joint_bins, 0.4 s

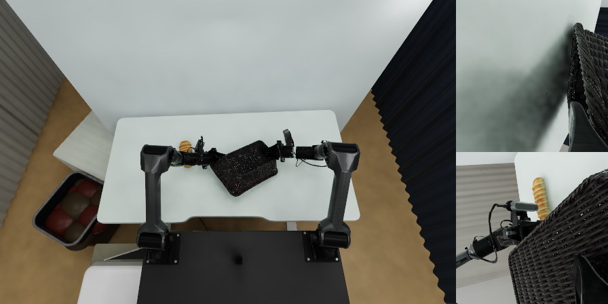R joints -8 140 -68 88 74 -65, 401 -123 129, 15 94 -29, -13 -27 -95, 9. L joints -6 142 -68 -99 58 63, 400 75 72, 26 -86 -43, 19 -40 90, 25. Camera -145 36 1144, 47 1 -88, -1 -100 -1

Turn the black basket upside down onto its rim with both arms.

129 128 127 127 127 128 28 128 127 128 129 125 129 57
